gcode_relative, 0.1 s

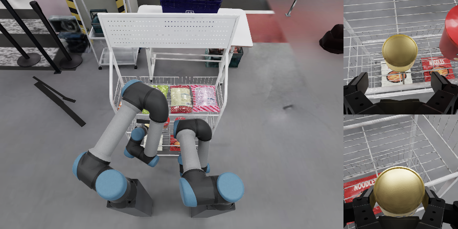R 455 -153 -450, 66 -26 -70, -36 -93 0, 59. L 483 192 -196, 57 -5 -82, -9 -100 0, 85. Camera -150 -9 1033, 53 1 -85, 2 -100 0

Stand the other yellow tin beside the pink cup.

T1 G91 G1 X-4.6 Y1.4 Z2.5 A0.0 B0.0 C0.0 S18.4
T2 G91 G1 X0.0 Y0.0 Z0.0 A0.0 B0.0 C0.0 S85.0
